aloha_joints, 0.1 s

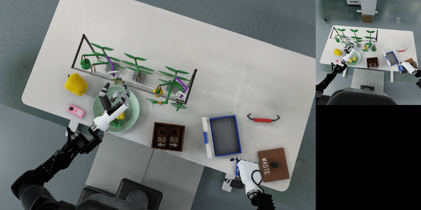R joints 46 -78 3 107 -72 -4 -2, 313 -291 118, -9 67 -73, 99 1 -12, 71, tips -27 103 191, -28 191 205, -38 125 157, -59 130 148, -79 136 140. L joints -2 19 -63 -98 -103 -3 12, 463 226 236, 90 43 2, 43 -90 1, 46, tips 9 108 197, 10 187 203, 23 127 151, 45 133 146, 66 138 140. Camera 279 -9 1560, 12 5 -99, 35 -94 0
[-0.040, 0.338, -1.094, -1.705, -1.797, -0.044, 0.213, 0.50, 0.009, 0.108, 0.197, 0.010, 0.187, 0.203, 0.023, 0.127, 0.151, 0.045, 0.133, 0.146, 0.066, 0.138, 0.140, 0.810, -1.363, 0.060, 1.864, -1.261, -0.074, -0.034, 0.75, -0.027, 0.103, 0.191, -0.028, 0.191, 0.205, -0.038, 0.125, 0.157, -0.059, 0.130, 0.148, -0.079, 0.136, 0.140]

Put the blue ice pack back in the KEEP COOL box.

[-0.040, 0.338, -1.094, -1.705, -1.797, -0.044, 0.213, 0.55, 0.009, 0.109, 0.197, 0.010, 0.187, 0.203, 0.023, 0.127, 0.151, 0.045, 0.133, 0.146, 0.066, 0.138, 0.140, 0.803, -1.337, 0.047, 1.827, -1.347, -0.094, -0.053, 0.81, -0.027, 0.104, 0.191, -0.028, 0.191, 0.205, -0.038, 0.125, 0.157, -0.059, 0.130, 0.148, -0.079, 0.136, 0.140]
